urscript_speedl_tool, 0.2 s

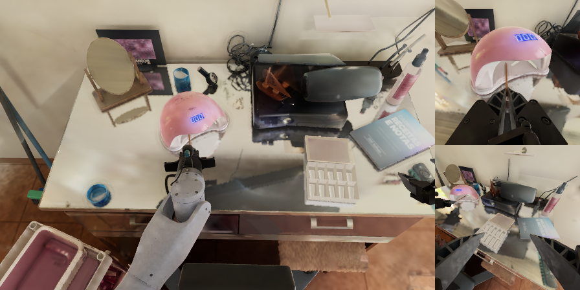R 410 631 330, -28 59 75, 93 -2 37, 82. L -115 841 518, -9 46 88, 99 0 11, 3. Camera 860, -3 84 54, 100 4 0

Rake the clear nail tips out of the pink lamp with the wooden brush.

speedl(in_tool([0.000, 0.000, 0.000, 0.00, 0.00, 0.00]), a=5) # right
rq_move(1) # right
speedl(in_tool([0.012, 0.020, 0.074, -0.16, 0.01, 0.05]), a=5) # left
rq_move(255) # left
